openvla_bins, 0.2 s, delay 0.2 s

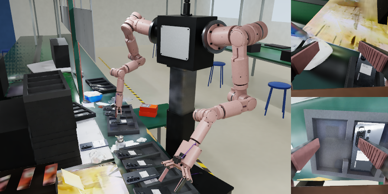R -202 162 1817, -11 97 22, -24 -25 94, 80. L 82 343 976, -56 80 -22, -64 -24 73, 81. Base. Camera 849, 0 -94 -34

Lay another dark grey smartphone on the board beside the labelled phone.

132 126 153 126 129 132 255 128 128 128 128 128 128 253 128 128 127
